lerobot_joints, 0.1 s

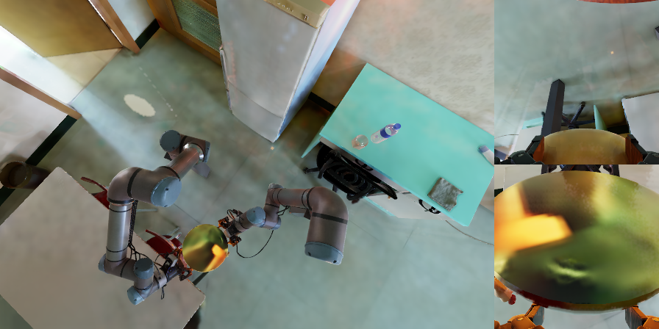R joints 189 -70 136 -190 -59 144, -345 15 88, -58 39 -72, 57 82 -1, 87. L joints -82 -54 81 -82 -62 -146, -503 121 97, 57 -40 -71, 57 82 -1, 88. Camera -171 -55 1366, 18 8 -98, 39 -92 0
{"right_j1.pos": 189.1, "right_j2.pos": -70.4, "right_j3.pos": 136.3, "right_j4.pos": -190.4, "right_j5.pos": -59.3, "right_j6.pos": 144.4, "right_grip.pos": 100, "left_j1.pos": -82.3, "left_j2.pos": -53.8, "left_j3.pos": 81.3, "left_j4.pos": -81.9, "left_j5.pos": -62.1, "left_j6.pos": -146.3, "left_grip.pos": 100}

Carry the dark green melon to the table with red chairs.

{"right_j1.pos": 191.9, "right_j2.pos": -69.3, "right_j3.pos": 134.5, "right_j4.pos": -192.0, "right_j5.pos": -61.1, "right_j6.pos": 148.0, "right_grip.pos": 100, "left_j1.pos": -83.0, "left_j2.pos": -52.5, "left_j3.pos": 79.1, "left_j4.pos": -80.6, "left_j5.pos": -61.9, "left_j6.pos": -146.3, "left_grip.pos": 100}
